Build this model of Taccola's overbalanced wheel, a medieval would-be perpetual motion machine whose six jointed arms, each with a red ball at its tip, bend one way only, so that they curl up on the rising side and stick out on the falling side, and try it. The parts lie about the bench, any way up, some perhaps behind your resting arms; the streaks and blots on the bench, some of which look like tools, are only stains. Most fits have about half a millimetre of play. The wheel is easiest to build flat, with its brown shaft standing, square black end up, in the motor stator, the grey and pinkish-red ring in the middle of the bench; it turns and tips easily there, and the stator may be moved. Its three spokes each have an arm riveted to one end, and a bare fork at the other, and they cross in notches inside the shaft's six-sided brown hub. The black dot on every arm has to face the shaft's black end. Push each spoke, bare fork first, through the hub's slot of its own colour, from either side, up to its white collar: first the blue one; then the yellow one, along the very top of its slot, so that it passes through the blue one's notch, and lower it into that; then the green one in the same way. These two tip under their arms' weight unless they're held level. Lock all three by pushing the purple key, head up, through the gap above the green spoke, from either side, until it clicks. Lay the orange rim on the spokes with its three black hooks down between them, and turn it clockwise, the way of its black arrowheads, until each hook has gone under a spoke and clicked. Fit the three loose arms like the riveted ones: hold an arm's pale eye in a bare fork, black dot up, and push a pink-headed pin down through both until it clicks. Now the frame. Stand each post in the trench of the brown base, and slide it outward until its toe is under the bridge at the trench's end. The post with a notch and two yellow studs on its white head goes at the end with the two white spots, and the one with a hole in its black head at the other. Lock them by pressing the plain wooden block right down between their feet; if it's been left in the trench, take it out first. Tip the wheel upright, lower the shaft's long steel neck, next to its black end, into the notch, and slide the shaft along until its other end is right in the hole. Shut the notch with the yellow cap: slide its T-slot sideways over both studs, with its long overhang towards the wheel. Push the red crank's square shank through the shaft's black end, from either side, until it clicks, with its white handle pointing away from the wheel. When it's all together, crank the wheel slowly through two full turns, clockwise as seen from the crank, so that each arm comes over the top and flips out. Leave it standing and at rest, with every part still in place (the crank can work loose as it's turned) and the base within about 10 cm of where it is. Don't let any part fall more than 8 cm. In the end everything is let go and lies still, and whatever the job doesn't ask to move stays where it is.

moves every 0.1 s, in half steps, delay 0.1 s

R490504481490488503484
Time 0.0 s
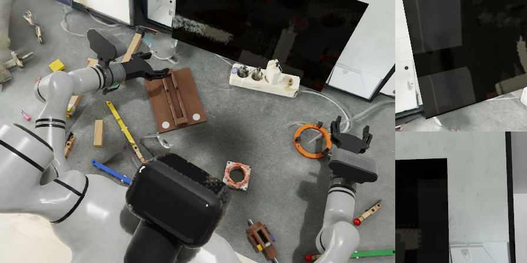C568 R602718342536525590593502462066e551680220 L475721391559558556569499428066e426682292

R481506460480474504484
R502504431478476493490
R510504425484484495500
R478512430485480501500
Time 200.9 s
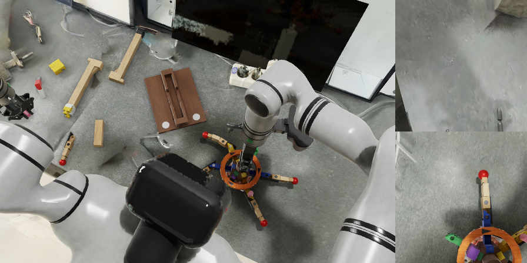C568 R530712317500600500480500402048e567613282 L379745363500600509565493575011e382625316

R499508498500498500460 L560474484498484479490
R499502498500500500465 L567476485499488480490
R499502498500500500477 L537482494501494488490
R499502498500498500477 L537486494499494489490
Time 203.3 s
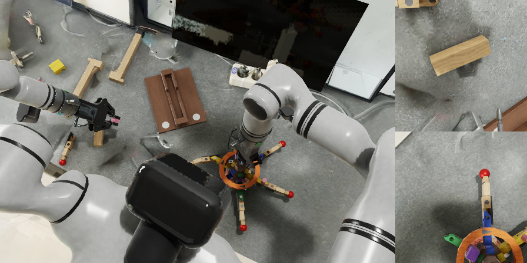C568 R530714317500600500553500415024e567616282 L449727348555583508527473592011e378624308

R504502500499462498490 L563490491497494486490
R504502498500458500490 L575486487496496484490
R505502497499472498490 L551490493497498490490
R504502498499472498490 L551490493499498489490
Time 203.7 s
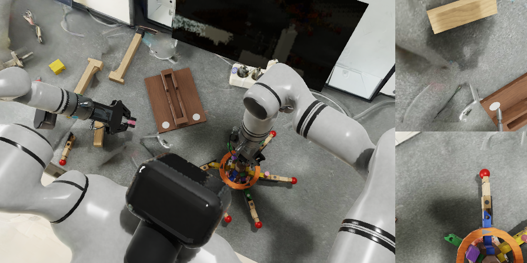C568 R530714317500600500573500432024e567617282 L460725346562578508521473594011e379627309

R504502498502462499490 L563490491497496486490e506532503
R503502496500458500490 L575488487496496484490e509538504
R504502498499472498490 L551492493499498489490
R504502500499474498490 L553492492499500489490
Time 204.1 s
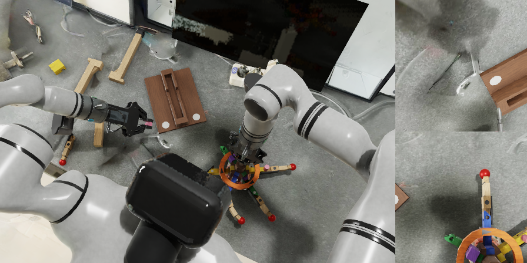C568 R530714317499600501588501453024e568617282 L472723344569572508515474595011e380632310

R504502500499460498490 L563492491495496487490
R504502500499458498490 L578486488495496482490
R502502499500474500490 L553490492498498488490
R501502497500472500490 L553492492496498488490
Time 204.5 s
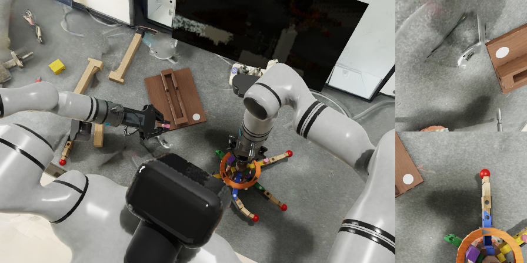C568 R530714317500600500597500478024e568617282 L484721342575566508511476597011e383637313

R503502496499460498490 L563492491495496487490
R502502499501458497490 L575490487495496482490
R502502499500472500490 L553492492498498488490e518538500
R504502498500470500490 L552496491495498487490
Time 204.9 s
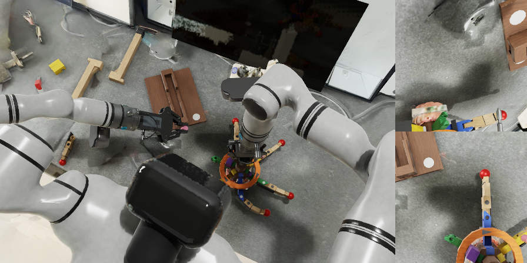C568 R530714317500600501600500501024e568618282 L495720340580559508506479598011e386643315

R504502498499462498490 L563496491494498485490
R503502501499458498490 L576492484491496482490
R502502499500472500490 L554492491493496488490
R503502496500492500490 L552498491492496484490
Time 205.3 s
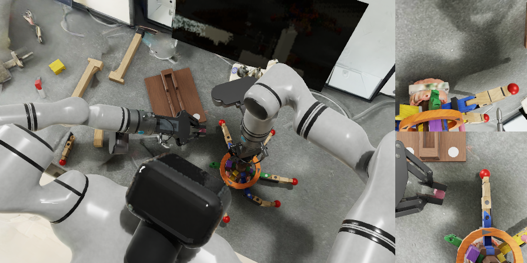C568 R530714317500600501596500529024e568618282 L508719337586551507502484599011e392654313

R503502496 L563502491490496481490e542576455
L572498482484494479490
L549496485490498485490
L536504492489498483490
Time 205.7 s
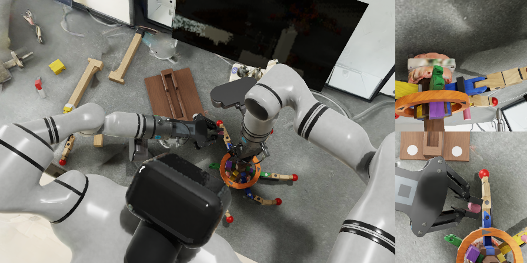C568 R530714317499600501595500531024e568618282 L520719335591541506498490599011e399665307

L533512494485496481490
L537508485481494478490
L527500490488496486490
L512508496494498494490
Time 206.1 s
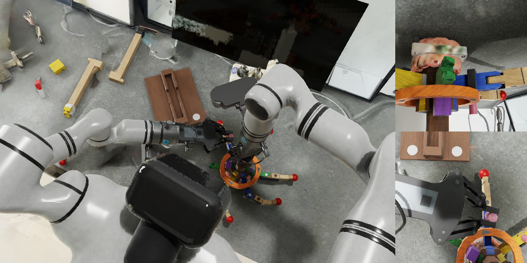C568 R530714317499600501595500531024e568618282 L526721334595530506495498600011e407674299

L503514501
L502516499
L502512499496500497490
L503514501
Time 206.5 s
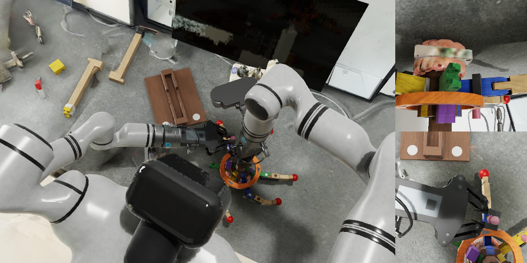C568 R530714317499600501595500531024e568618282 L526724334596529506494500600011e410676297

L504512500
L504510498
L502506499
hold
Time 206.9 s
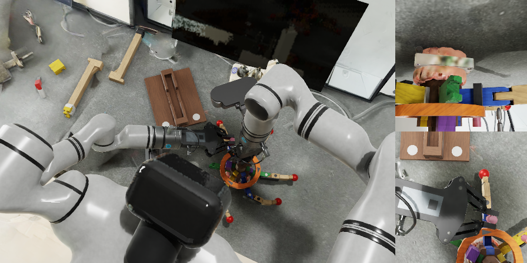C568 R530714317499600501595500531024e568618282 L526726334596528505494501600011e413677296

hold
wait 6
L499500503502500495504
L496498505503500489500
L498504501498500492500
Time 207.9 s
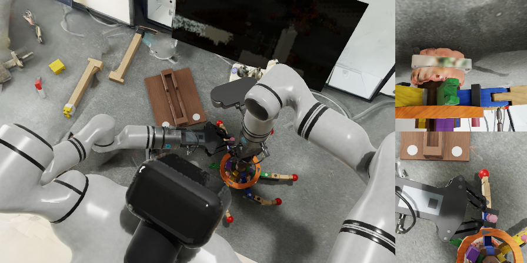C568 R530714317499600501595500531024e568618282 L526727334596526506494499600012e414677296

L503510496
L502508499
L500510500
L500512500
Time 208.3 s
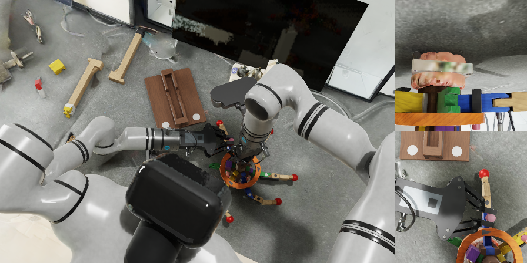C568 R530714317499600501595500531024e568618282 L526728334597523505494501600012e416679296

L501512502
L501510502497500499500e501498515
L500512500e500498518
L498512501496500502500
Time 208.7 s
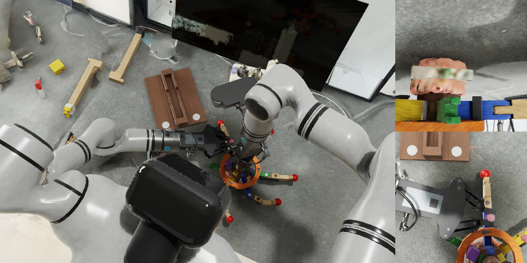C568 R530714317499600501595500531024e568618282 L526730334597523505494502600012e418679297

L498514501
L498518501
L498516501498500501500
L498508501
